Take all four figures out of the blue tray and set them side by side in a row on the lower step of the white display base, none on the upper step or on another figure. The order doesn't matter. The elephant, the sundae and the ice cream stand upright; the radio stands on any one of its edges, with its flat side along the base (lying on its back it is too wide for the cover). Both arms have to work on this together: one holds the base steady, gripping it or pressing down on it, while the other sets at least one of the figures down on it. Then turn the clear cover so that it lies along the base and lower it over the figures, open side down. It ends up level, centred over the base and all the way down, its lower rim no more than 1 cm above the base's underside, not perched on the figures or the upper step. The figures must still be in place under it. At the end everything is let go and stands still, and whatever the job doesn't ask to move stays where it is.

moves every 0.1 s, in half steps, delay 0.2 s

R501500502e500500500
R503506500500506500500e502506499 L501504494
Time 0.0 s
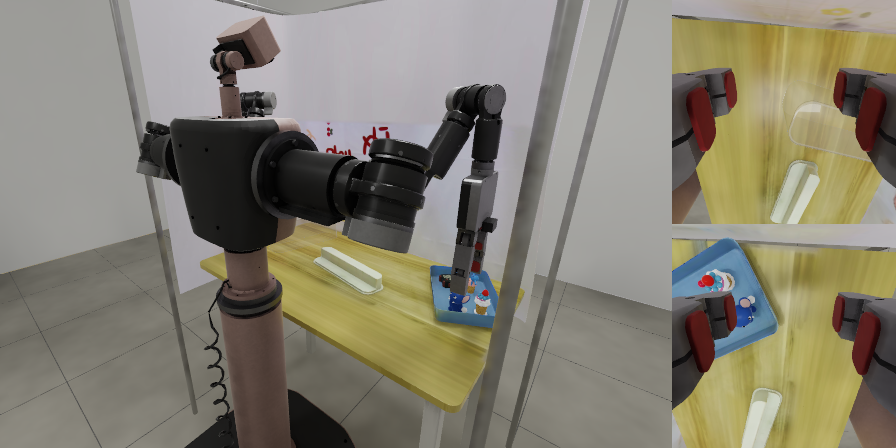C520 R580602428501600501438501422103e541545431 L416601567502600504562496578103e424545529

R505508503500510497500e502510499 L502504496
R508508506500514497500e503512497 L500502497
R510510510500518497500e505512496 L500502497
R513512513502522496500e505514496 L502504496
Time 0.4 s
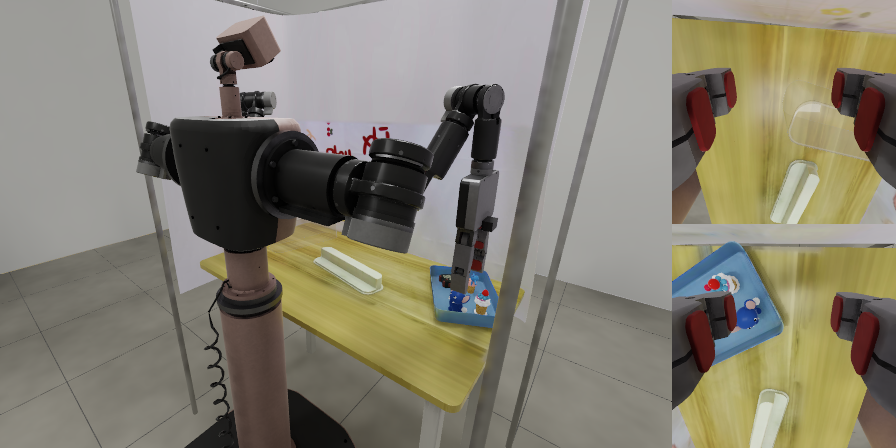C520 R581602430503600502432504426105e541546431 L416601567502600504562496578105e424545529

R514514517503524497500e505518493 L500502497
R515514519503524497500e506518495
R512516518502526496500e505522493
R509518521503528497500e504524492
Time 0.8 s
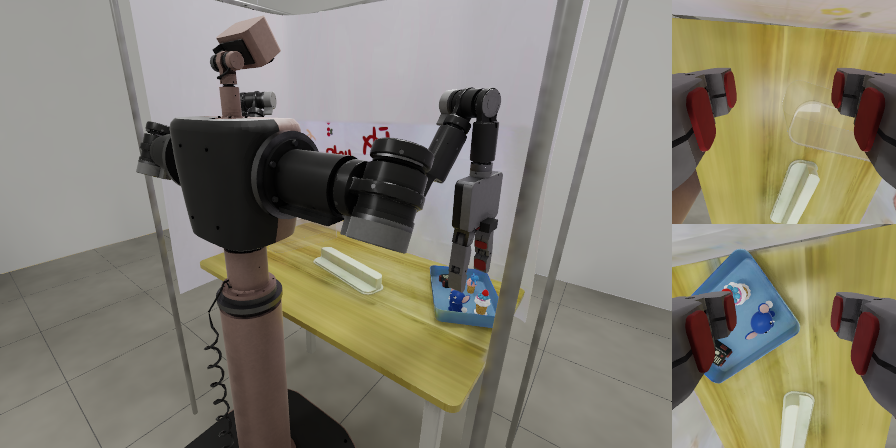C520 R584604435506600504420507440105e542549430 L416601567502600504562496578105e424545529

R508518522503528497500e504522492
R505518522503528497500e504524492
R502520522504526499500e504524492
R499520521504524499500e504522492
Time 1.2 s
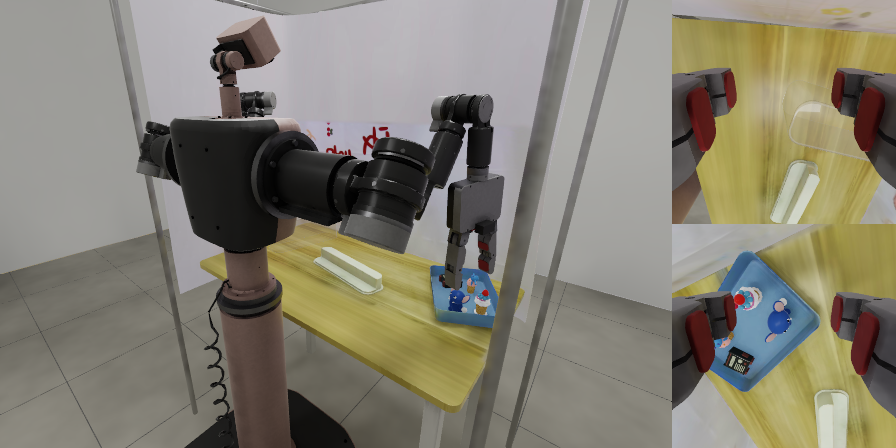C520 R586607441510599505409511461106e543554429 L416601567502600504562496578105e424545529

R497520521503524500500e501522492
R494520518503524503500e502520493
R491520515503520503500e501520492
R490520513501518502500e501520492
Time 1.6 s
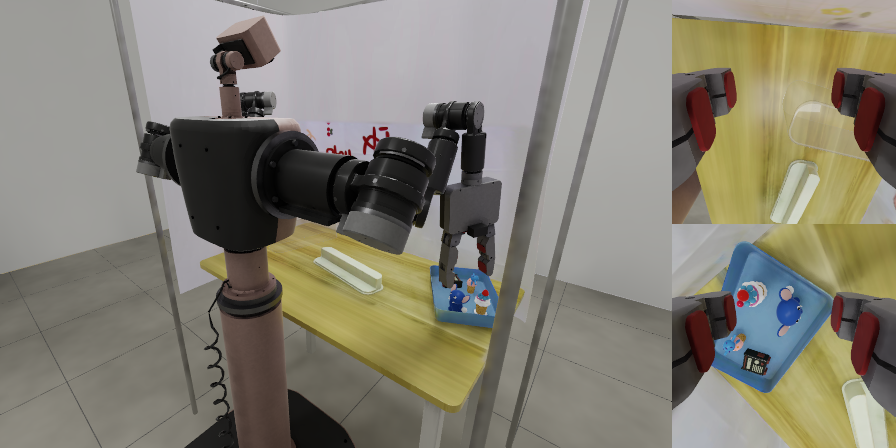C520 R585610446511599507403512477106e544558427 L416601567502600504562496578105e424545529

R490518510501516502500e499518493
R492514506501512502500e501514494
R494512505501508502500e499510496
R496508501e499508498
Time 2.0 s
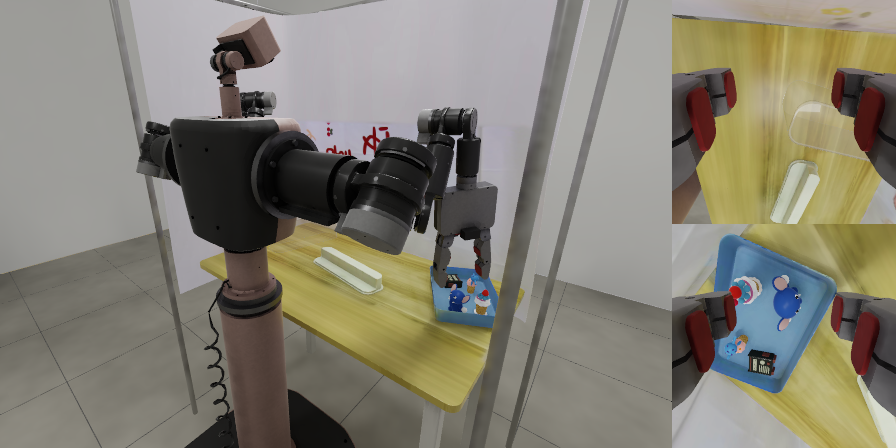C520 R583613449510599508401511489106e544560426 L416601567502600504562496578105e424545529

R497506497e499504498
R499504496
R499504496
R500504497
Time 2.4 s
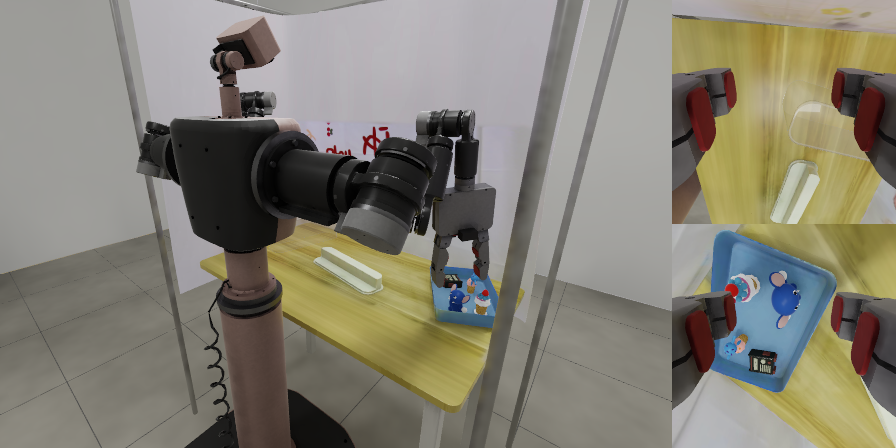C520 R582613450510599508401511490106e544561426 L416601567502600504562496578105e424545529

R500504497
R500504497
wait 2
L524488501499504498500
L547474503500508497500
L569464502499512496500
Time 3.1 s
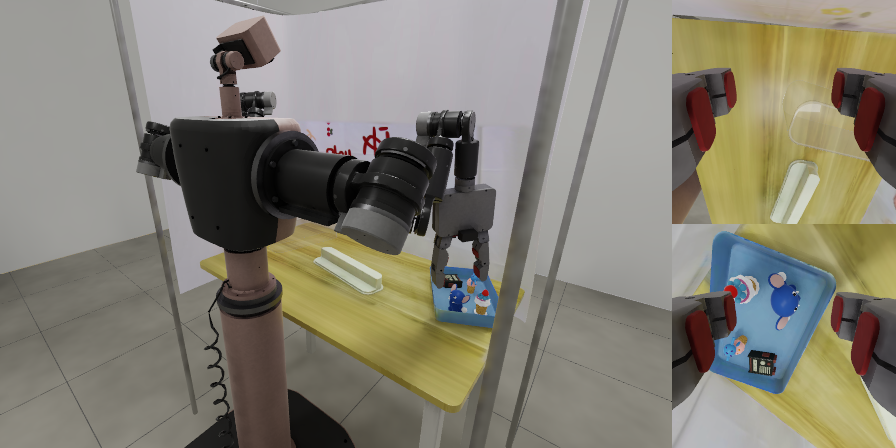C520 R582614449510599508401511490106e544561426 L418601567502600503563497578106e424543529

L582458502498514494500
L597464501498516494500e494474521
L604472500498518494500
L604486494498518494500
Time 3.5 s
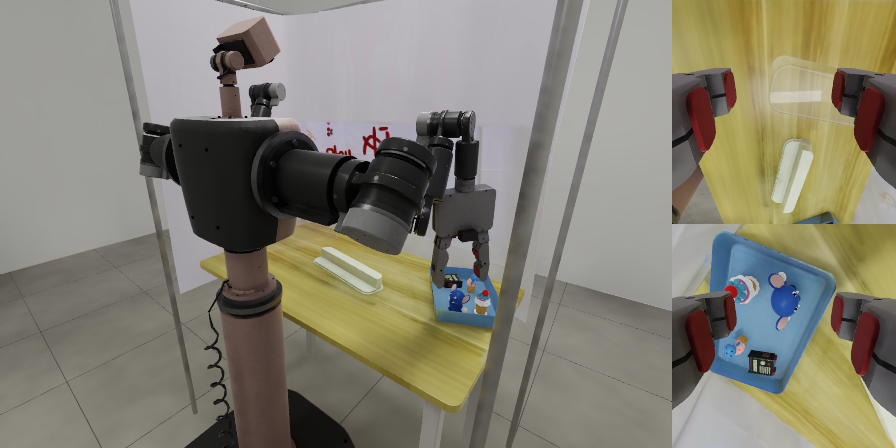C520 R582614449510599508401511490106e544561426 L436593567507600502570494571106e425536530

L603494490495518494500
L601508478494516492500e475488539
L595520471492514494500
L589534457491510492500
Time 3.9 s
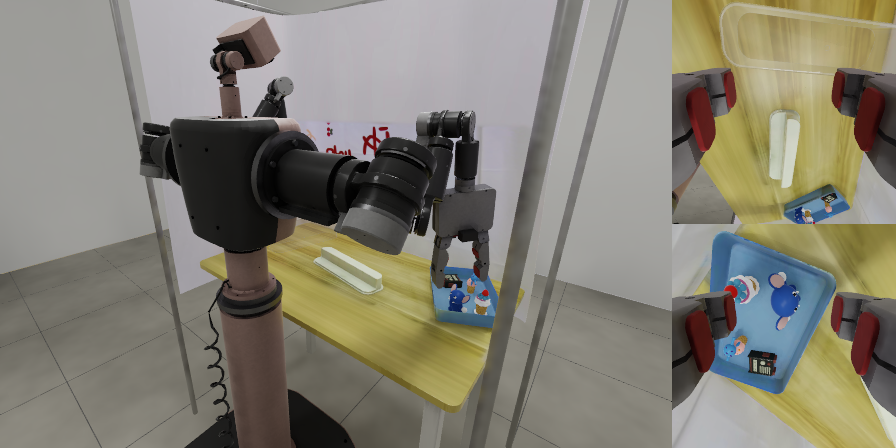C520 R582614449510599508401511490106e544561426 L462592564514599496579492561106e421534536

L577544452491506492500
L572556440490504490500
L563566435487502490500
L553574435488500492500
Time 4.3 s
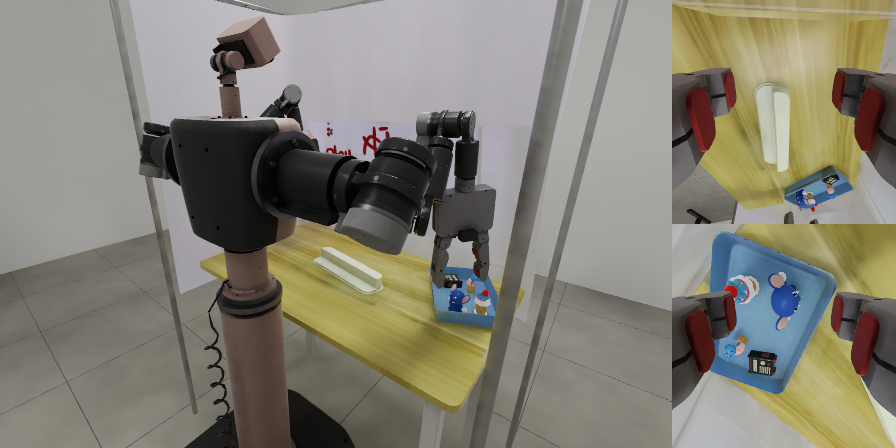C520 R582614449510599508401511490106e544561426 L477600555519598490581490558106e421537536

L544576437491500492500
L535572445491500492500e488572489
L527566454492498494500e482564497
L513554471
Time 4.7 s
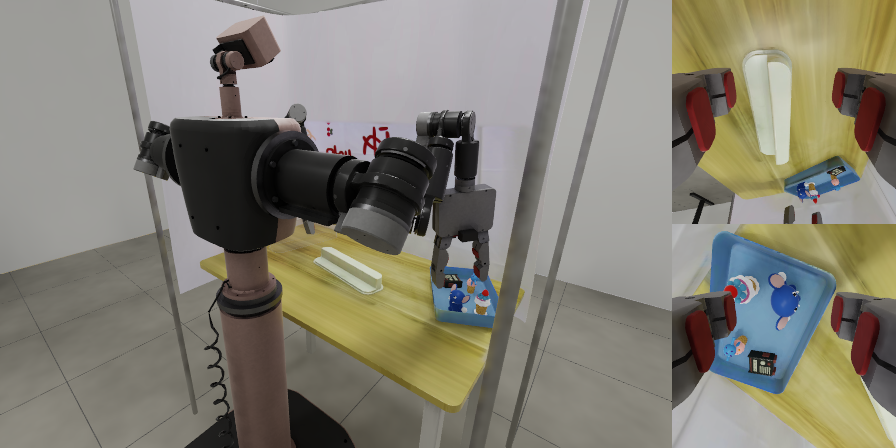C520 R582614449510599508401511490106e544561426 L488615542526595482580489559106e423550531

L511540475496500498500
L508520488
L500506497
hold
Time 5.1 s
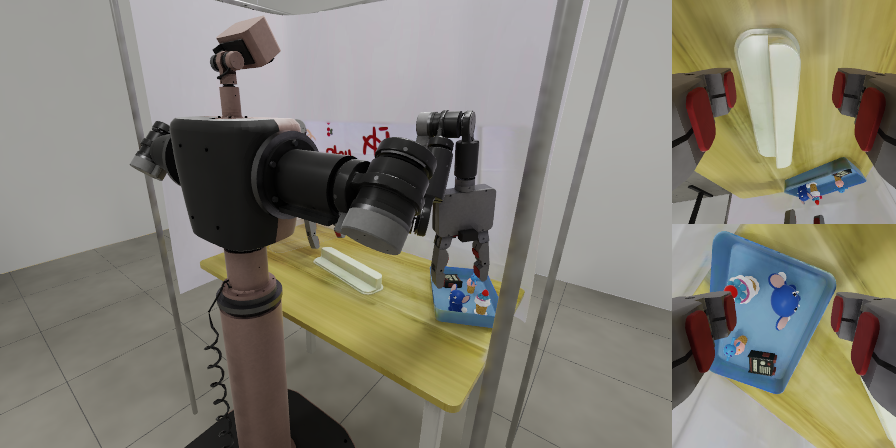C520 R582614449510599508401511490106e544561426 L490624538528594480580489560106e421558529

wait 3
R501512502498502501460 L503506497500500500462
R503524503498502501460 L508514494500500500462
R501534502 L511532488
R501540502 L513546487e485526504
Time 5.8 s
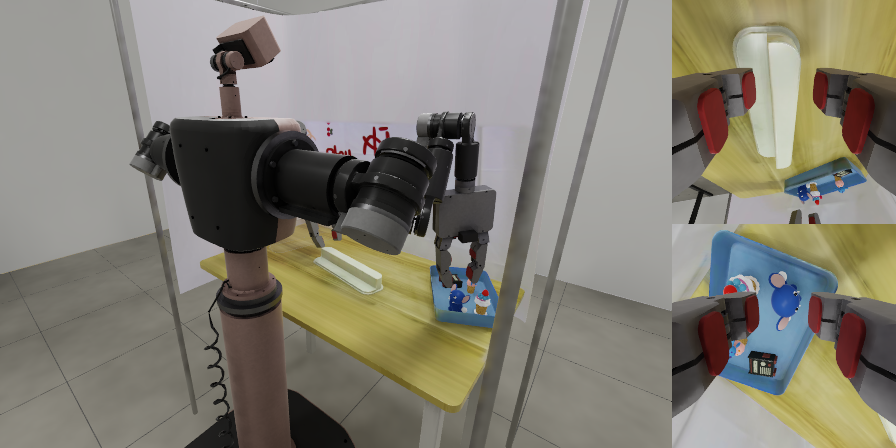C520 R583616450510599507401511491067e543563425 L491625537528594480579489560070e420560529

R503546500 L511548488e482524510
R503548500 L509548492
R503544500 L506526495
R501540502e508528478 L500508497
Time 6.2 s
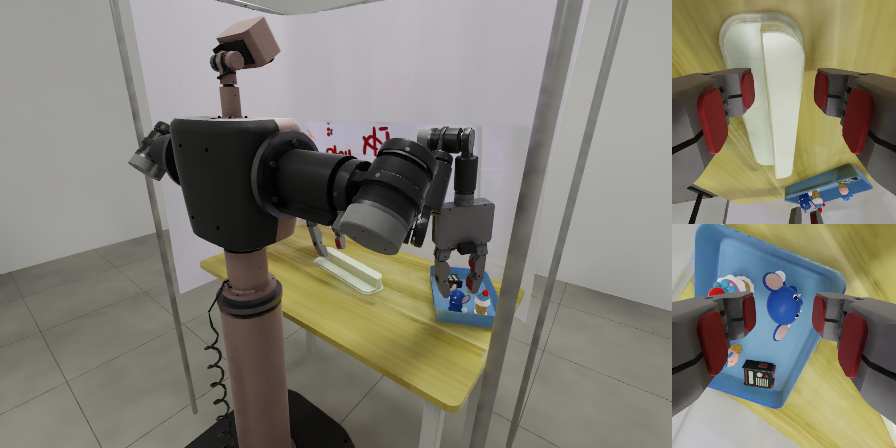C520 R583626450509599507401510491066e542568422 L494634534528594479580489560068e419563529

R500522500498500501471e513518481 L500500500500500500469
R502504496499500498472 L500498500500500500469e487502519
R502500499 Le485502523
L497502503
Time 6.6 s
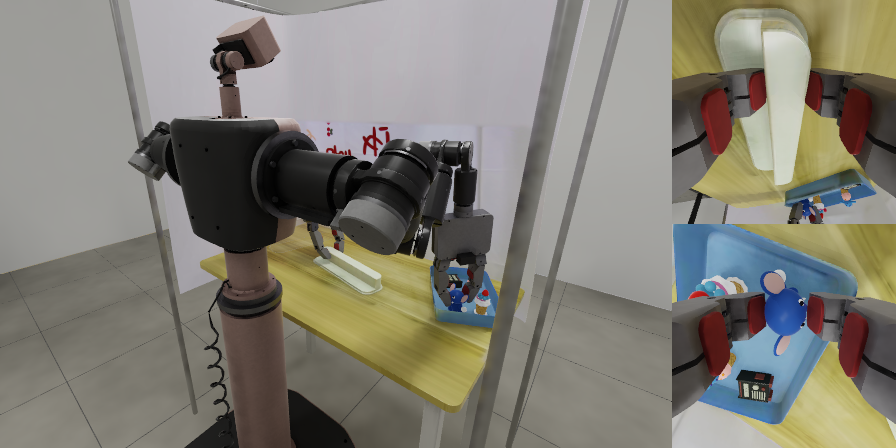C520 R584630450510599507401510491037e543572419 L494635533528594479580490560035e418564529

hold
hold
R500500500500500500506
hold
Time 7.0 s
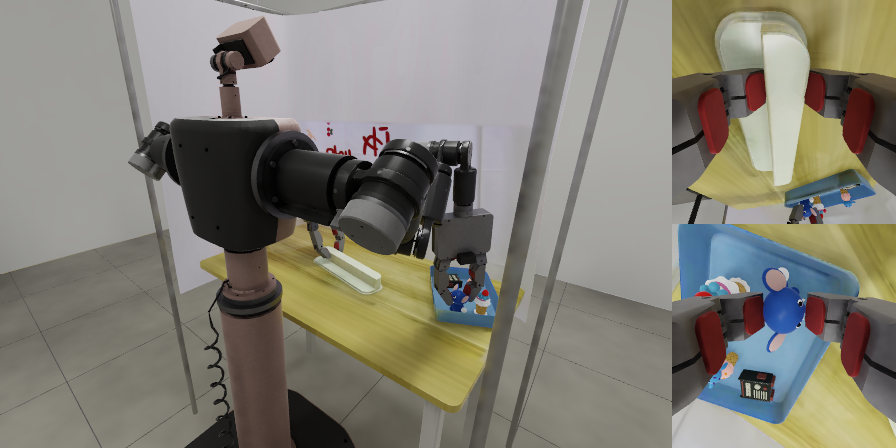C520 R584630450510599507401511491039e543572419 L494635534528594480580490559038e417564531

hold
hold
hold
hold
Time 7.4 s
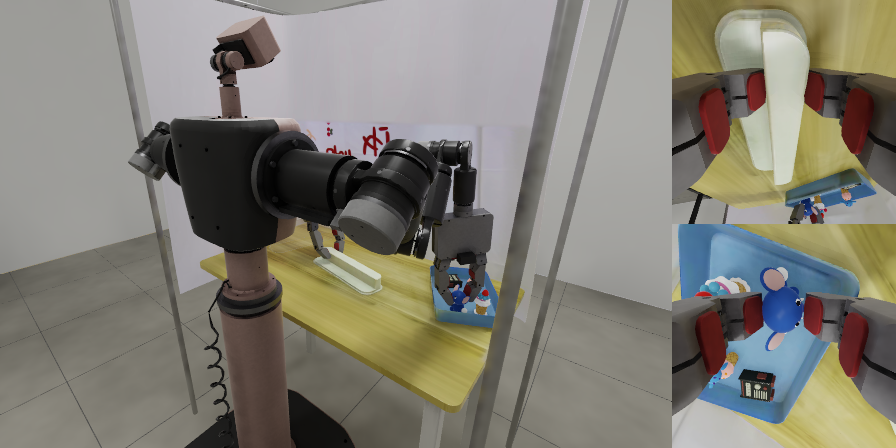C520 R584630450510599507401511491037e543572420 L494635534527594479580490559037e417564531

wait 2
R500476500
R500454500
R501450504e523470512
R501456502e522472508 Le490500513
R503476500 Le490500513
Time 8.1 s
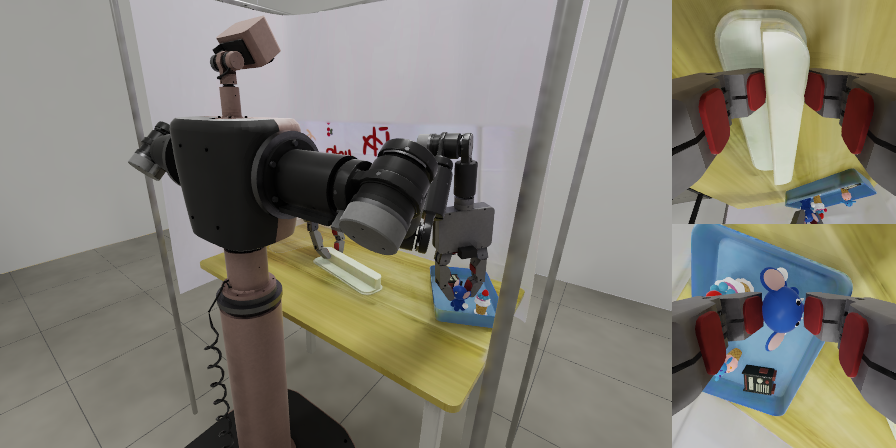C520 R583624450509599506401510491037e545569421 L494635534527594479580490559037e417564532

R501494502 L497502503
hold
hold
hold
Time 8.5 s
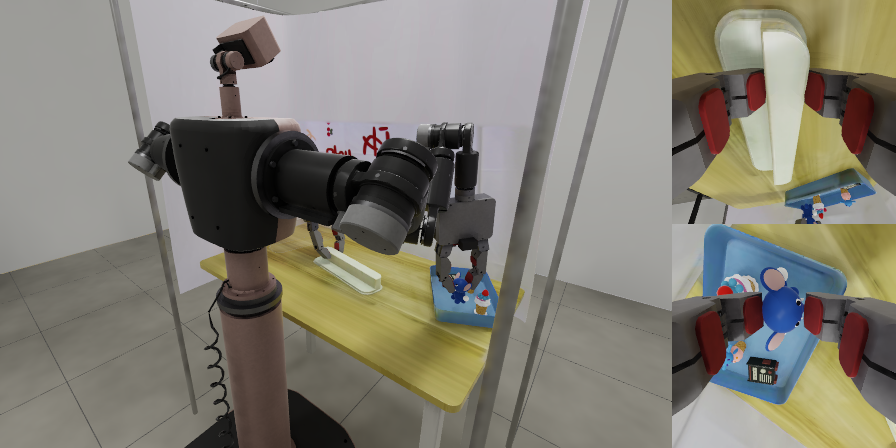C520 R584620450510599507401511491037e546566422 L494635534528594480580489560037e416564533

hold
hold
hold
hold
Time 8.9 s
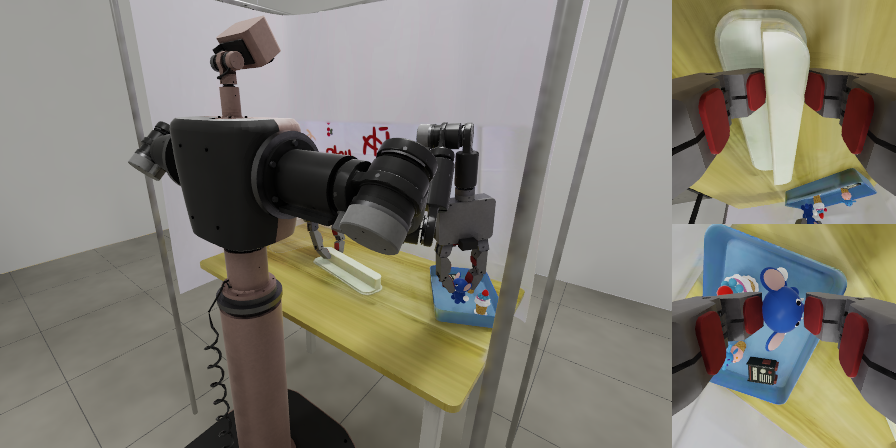C520 R584620450510599507401511491037e547566422 L494635534528594479580490559037e416564533

R498496510e501496502
R492488540503492497500e501490507
R478478577508482494500e497486513
R456470607511476494500e496480517
R430466623511472494500e494474521
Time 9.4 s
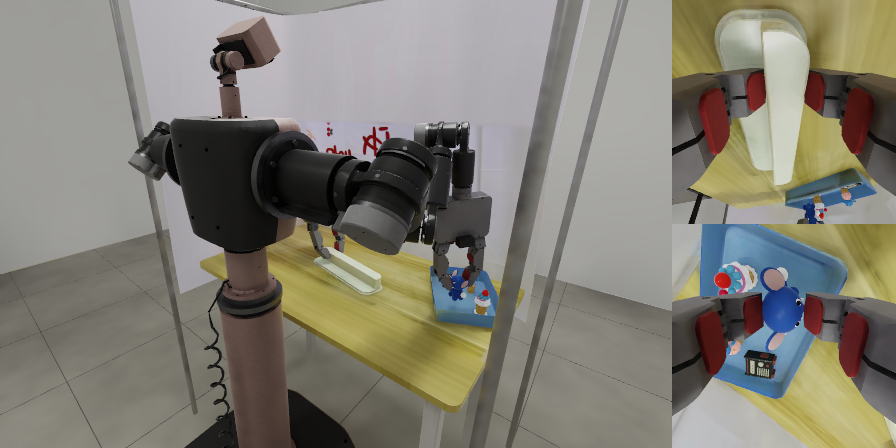C520 R582618459512599510402513486037e546564424 L494635534528594479580490559037e416564533

R404466626511468494500e489470525
R378472613507466496500e486468524
R359484590503468497500e485464526
R349496562499472498500e484464524
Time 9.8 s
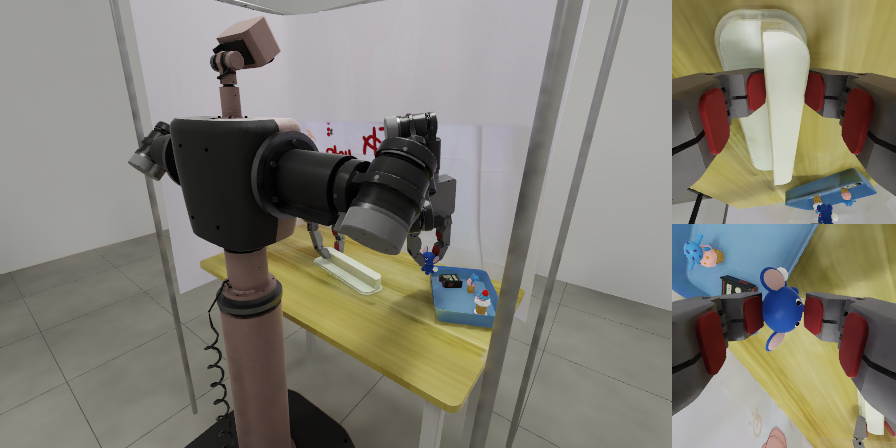C520 R558612487511597520409518463037e544557429 L494635534528594479580490559037e416564533

R352510531493476501500e479464522
R368520503490480500500e480468519
R388526484489486499500e481472515
R414528475487490497500e483476514
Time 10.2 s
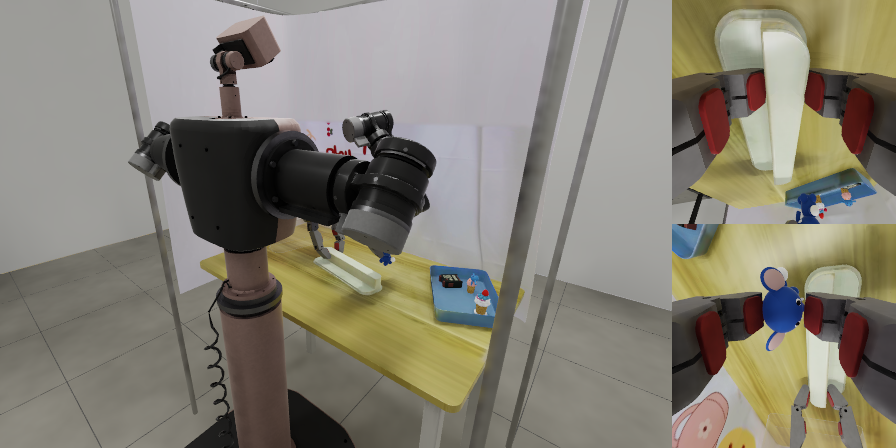C520 R531614492507598517415515449037e541551433 L494635534528594479580490559037e416564533

R443522475490494498500e486482509
R469512484494498499500e494490505
R489504493e497496503
hold
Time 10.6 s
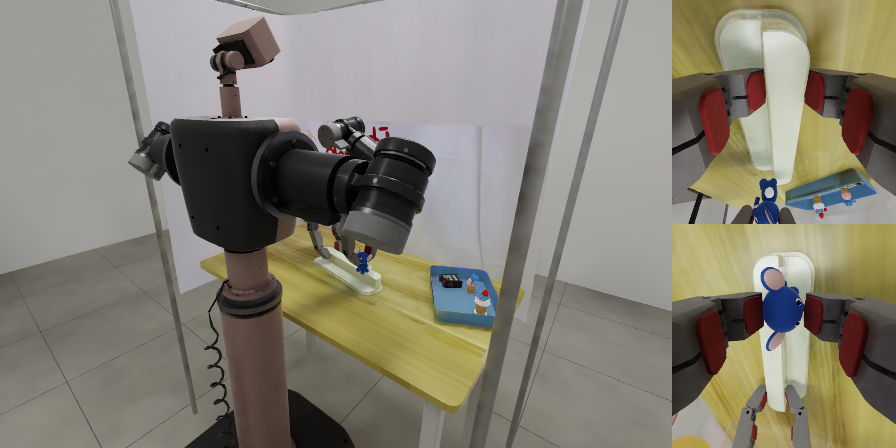C520 R517618488508599511418512445037e538548435 L494635534528594479580490559037e416564533

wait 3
R496520498
R492540496503502500500
R496546495
R500544497
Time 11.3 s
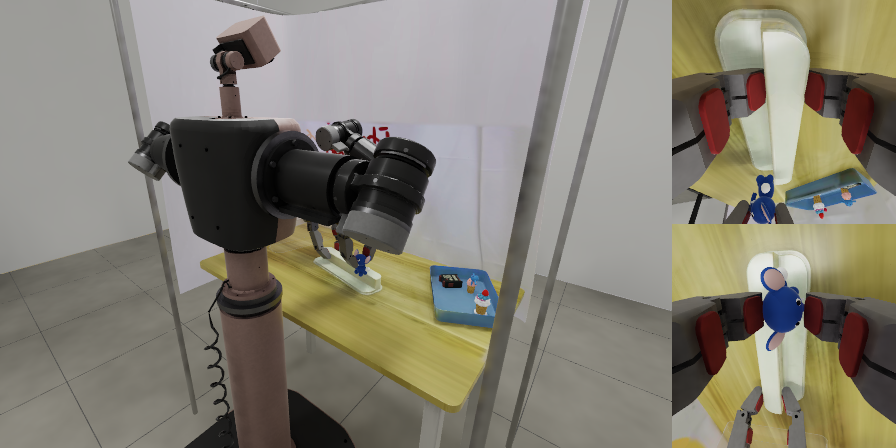C520 R516622487508599512417513445037e538549434 L494635534528594479580490559037e416564533

R503532500
R503520500e488524495
R503508500e486518499
R497502500
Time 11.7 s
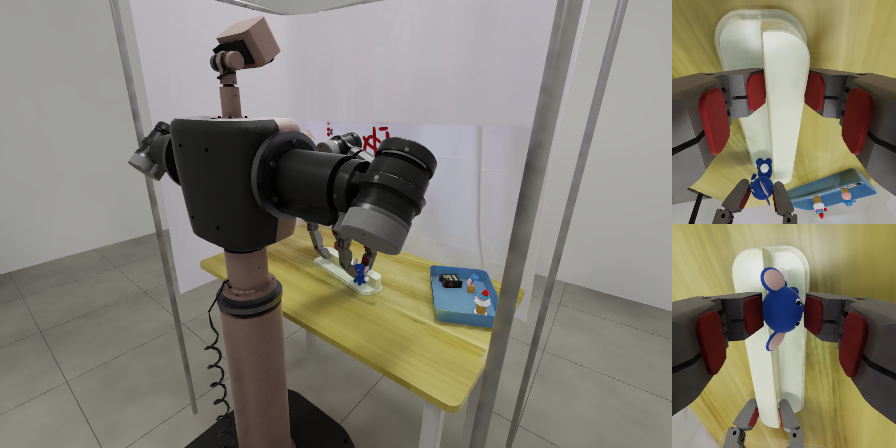C520 R517629488508599512417514446037e538554433 L494635534528594479579490560037e416564533

hold
hold
hold
R499500498500500500536
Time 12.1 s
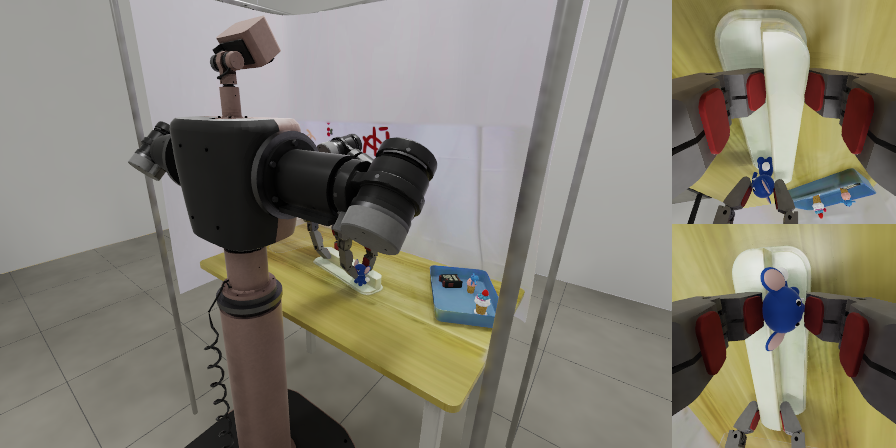C520 R517629488508599512417514446037e537556433 L494635534528594479579490560037e416564533

R500500500500500500536
R500500500500500500512
hold
hold
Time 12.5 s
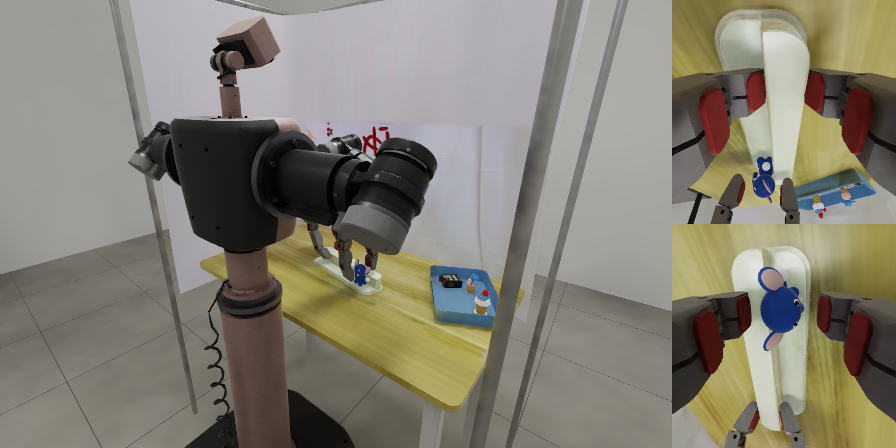C520 R517629488508599512417513446073e537556433 L494635534528594479580490560037e416563533

Re492508499 Le494500508
R497472497e487492506 Le493498511
R493442495
R502424496503502500500
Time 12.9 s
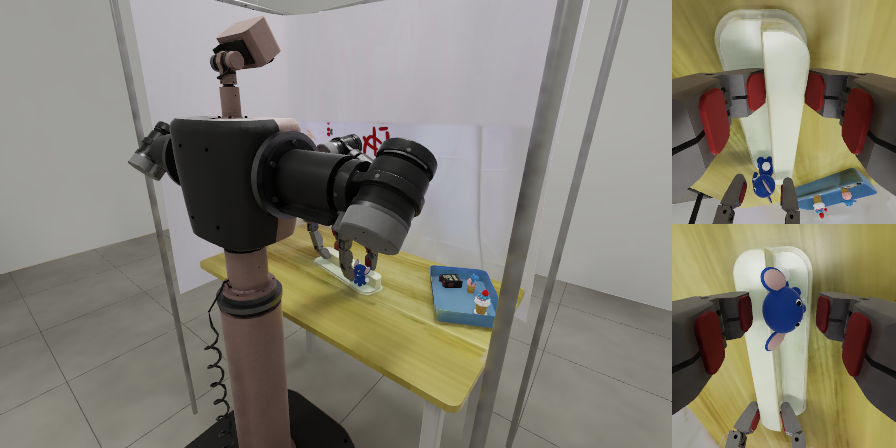C520 R516627487508599511417513445071e536555433 L494635534528594479580490559037e415563534

R506420492504504502500
R550438485519518508506
R592458479534534513506
R614478468534542516506e590574430
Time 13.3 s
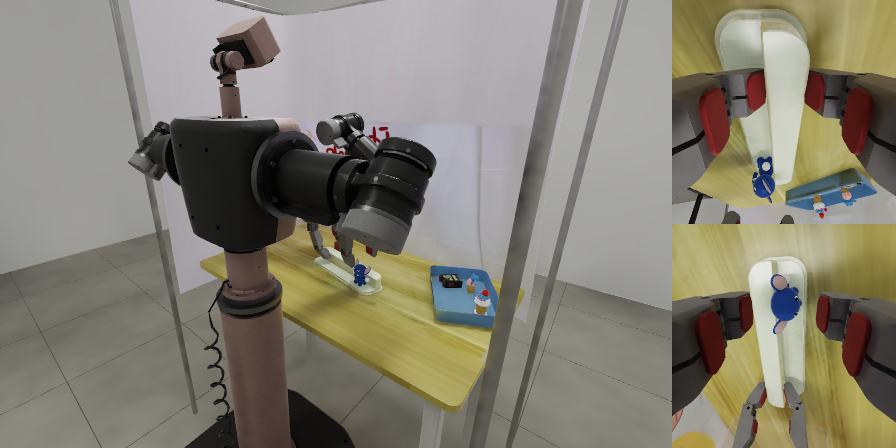C520 R520611485506598518414515452075e540554432 L494635534528594479580490559037e415563534

R615486467532544517500e581568422
R620492460526546515507 Le493498511
R618498457520548515505 Le492498512
R614504453512552511506
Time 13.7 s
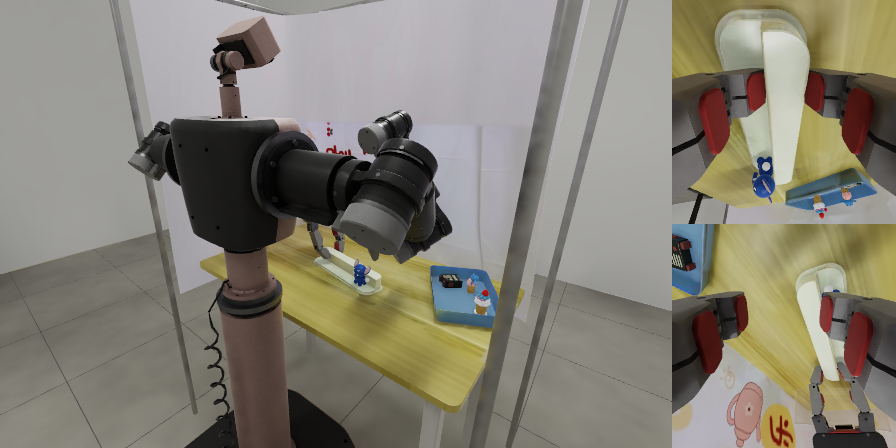C520 R544607478504592539402511485084e550566422 L494635534528594479580490559037e415563535

R600512446507556512500e416532520
R595518439499560508507
R598520437493560501505
R597526433486560493511
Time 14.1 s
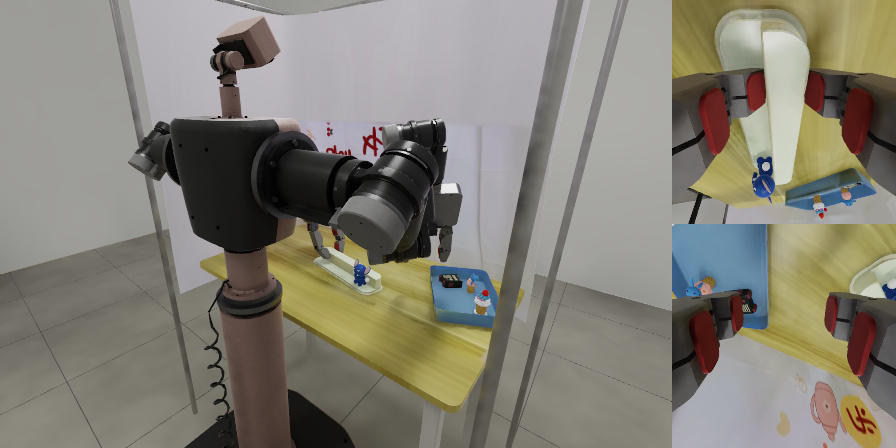C520 R568608469515590541403505525094e543574419 L494635534528594479580490559037e414563536

R595530429483560488509
R581532435483552486500
R568534441484544487500
R550530454487534490500
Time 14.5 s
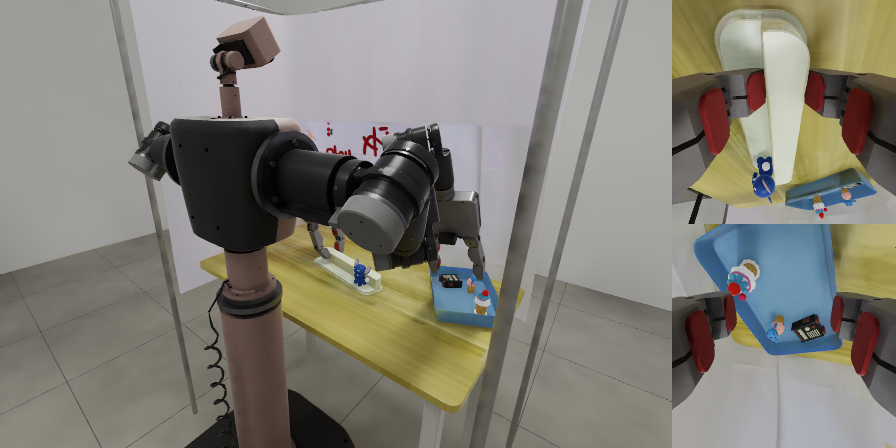C520 R587613456536591521424515563105e546576416 L494635534528594479580489559037e414563536

R536524465490524490500
R516514479493512495500
R502506490e488504502
R499502496e490502503
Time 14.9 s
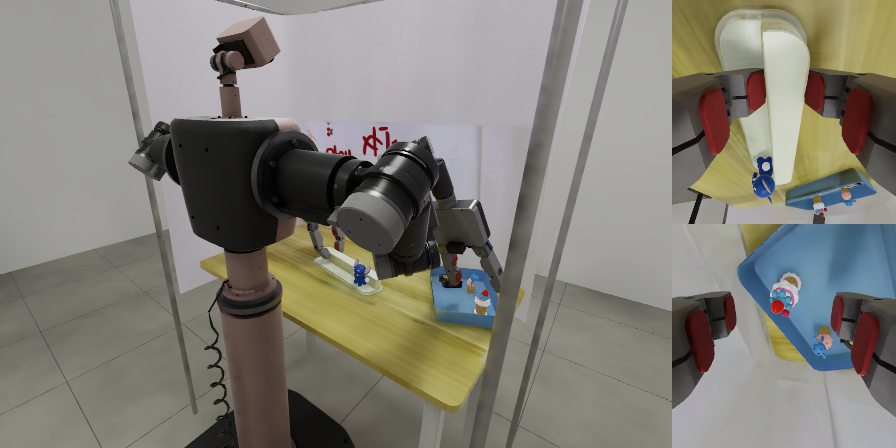C520 R595618450544589508437525574105e546578414 L494635534528594479580489559037e414563536

R496502495
R498502494
R499502496
hold
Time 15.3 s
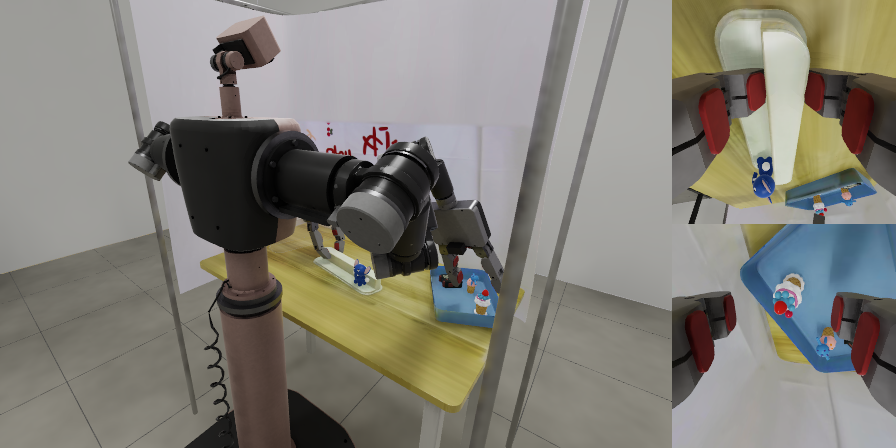C520 R595618450545589508438525574106e545579413 L494635534528594479580489559037e414563536

hold
R506522501500500500466
R511544501500500500466
R514554499500500500507
R518554500
R517548499
R514542499
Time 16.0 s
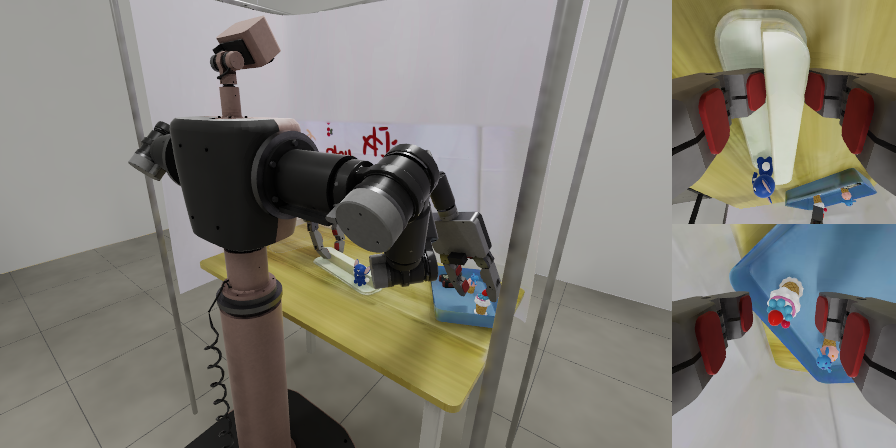C520 R598628451545589508437524574072e545584409 L494635534528594479580489559037e414563536

R509522498498500501466
R503504497498500501466
R500500500
hold
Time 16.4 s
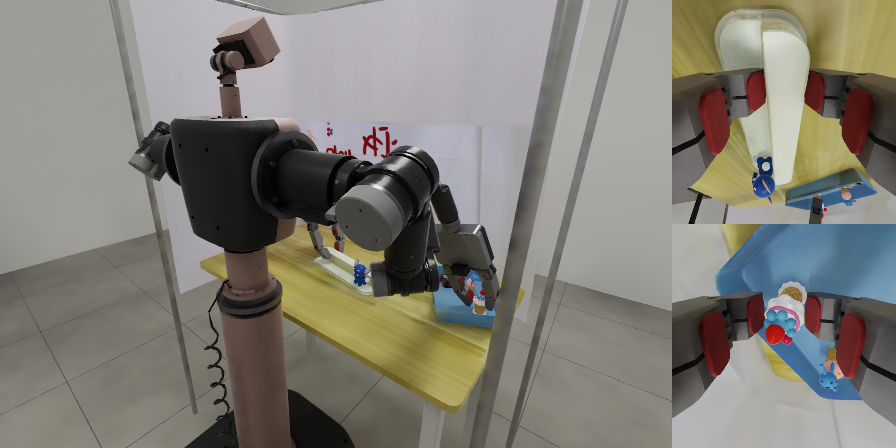C520 R600634450544590508437524574033e545586405 L494635534528594479580489559037e414563536

hold
hold
R500500500500500500506
hold
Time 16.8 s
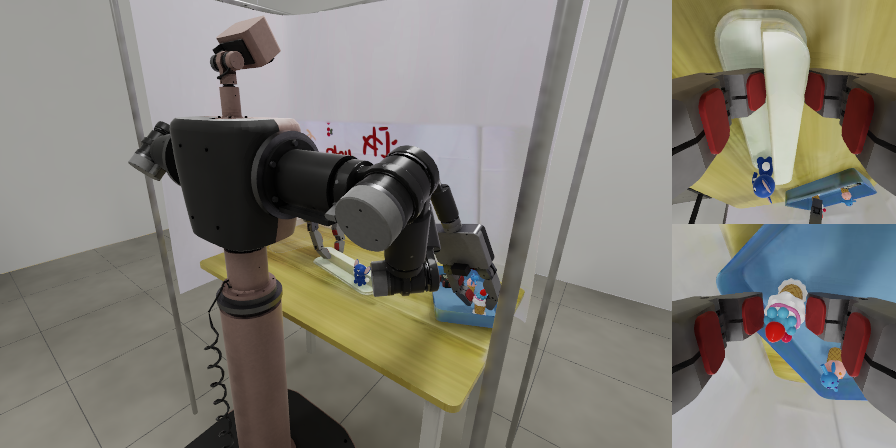C520 R600633450544590508437524574039e545586405 L494635534528594479580489559037e414563536

hold
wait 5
R500478500
R500454500
R501450504
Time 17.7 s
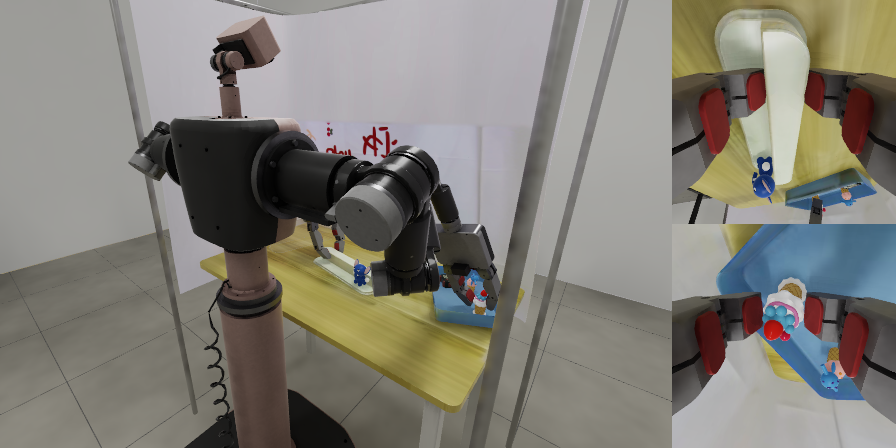C520 R600632449544590507438525574038e545585406 L494635534528594479580489559037e414563536

R501456504
R501476502
R501494502
hold
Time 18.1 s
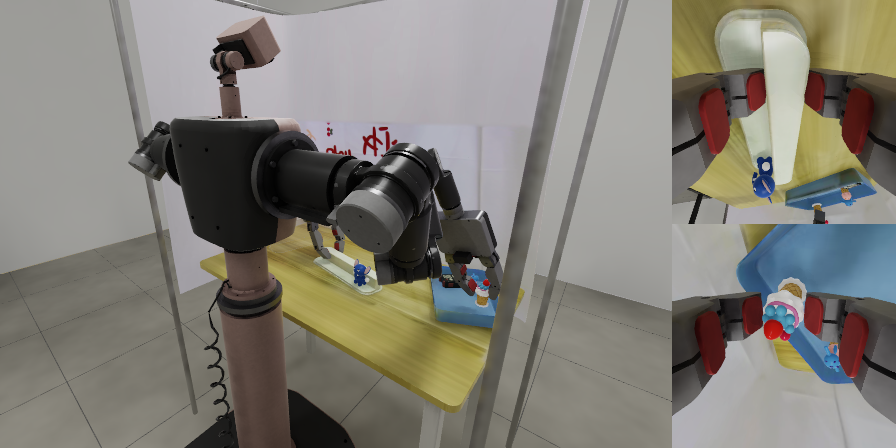C520 R601623450544589507438525574038e547581410 L494635534528594479580489559037e414563536

hold
R483488520502486499500
R465476539503472500500
R448468559504460502500
R436462573504452502500
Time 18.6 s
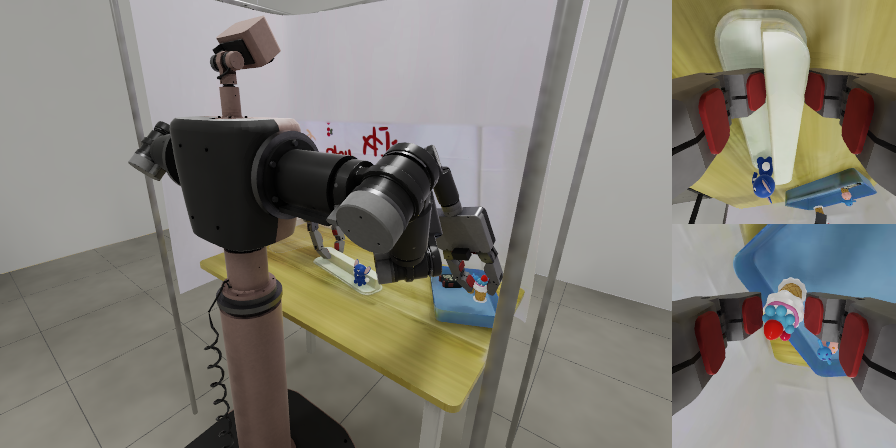C520 R597622454543590512430524568038e547580412 L494635534528594479580489559037e414563536

R430460581506446501500
R425462585507442502500
R421468583507440502500
R418472583507440499500
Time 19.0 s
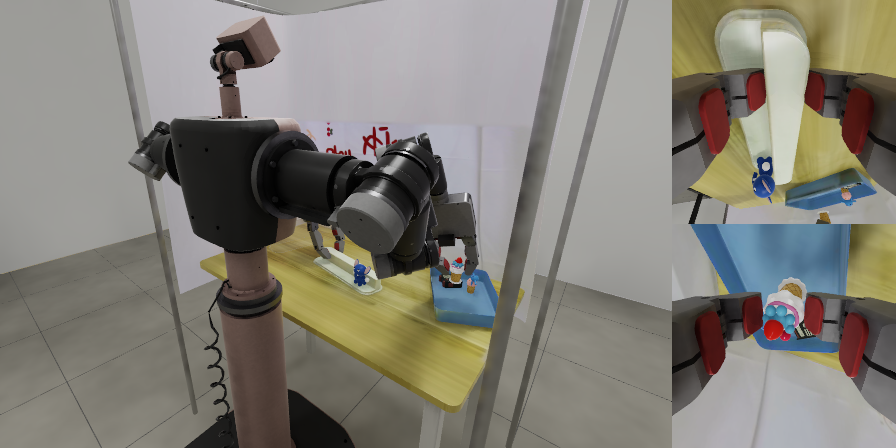C520 R582614470533589530409522535038e546577416 L494635534528594479580489559037e414563536

R416476580504440499500
R413480577504440499500
R409484572504440499500
R404488566504440499500
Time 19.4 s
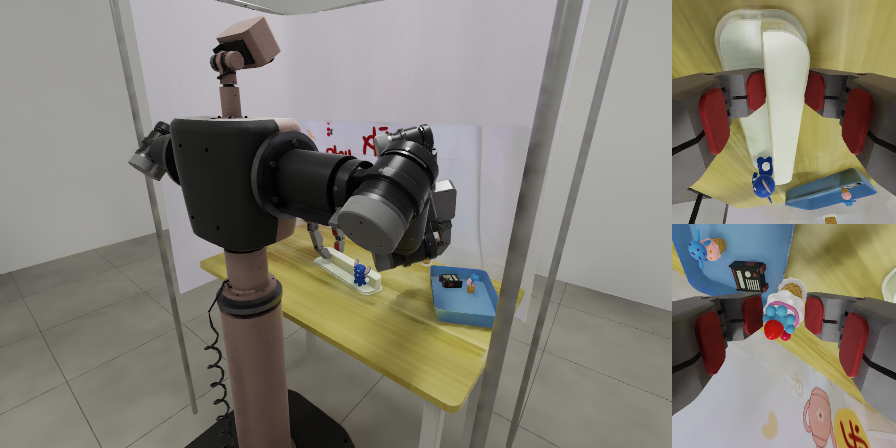C520 R564609487515588546403521491038e546574419 L494635534528594479580489559037e414563536

R398494558504440499500
R394500551503442497500
R390510539499444496500
R388516531498446494500e506482511
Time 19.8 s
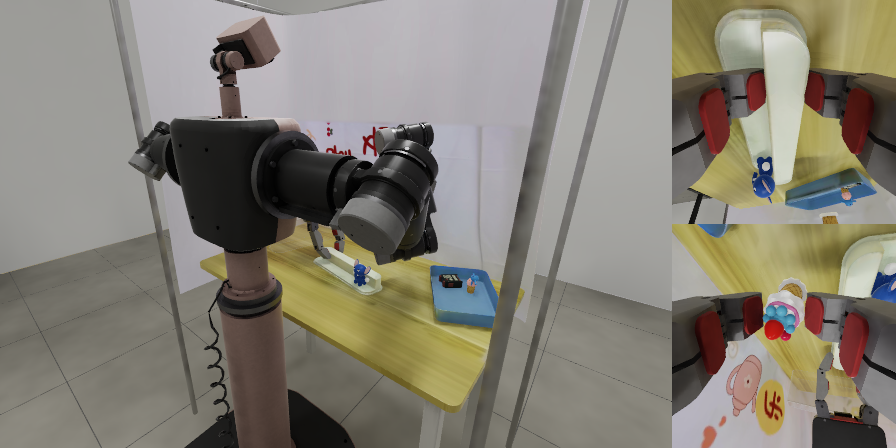C520 R540608501492586550420524446038e546570421 L494635534528594479580490559037e414563536

R389526516497452497500e506488508
R393536505495456497500
R405540498495464497500
R418542495495470497500
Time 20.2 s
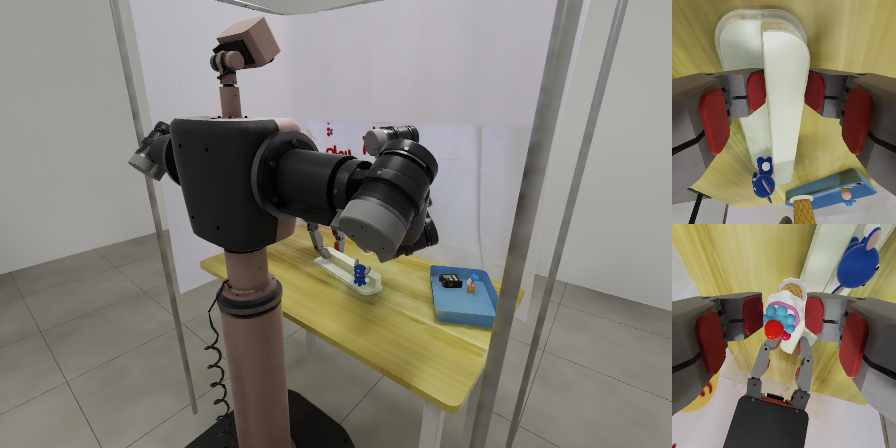C520 R517613504478588542444524421038e545568423 L494635534528594479580490559037e414563536

R441538494496478498500e501498502
R455528496497484500500e507496499
R482516497499494498500
R494504499
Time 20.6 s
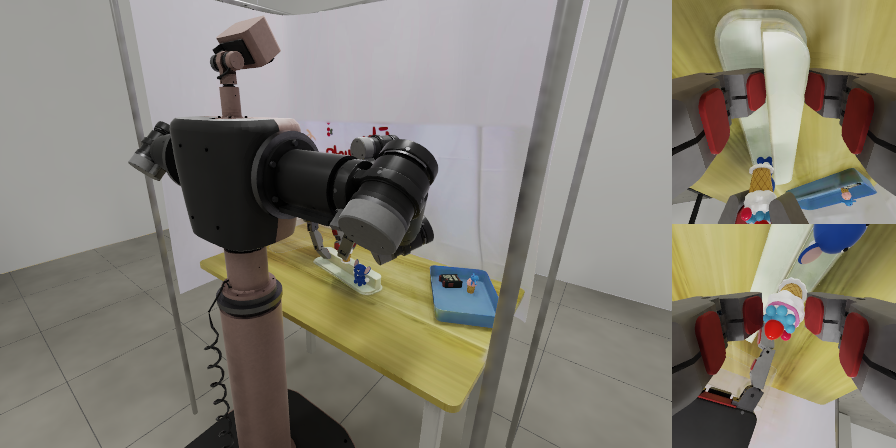C520 R506620503473589536456523413038e543568424 L494635534528594479580490559037e414563536

hold
hold
hold
R500520500498498501500
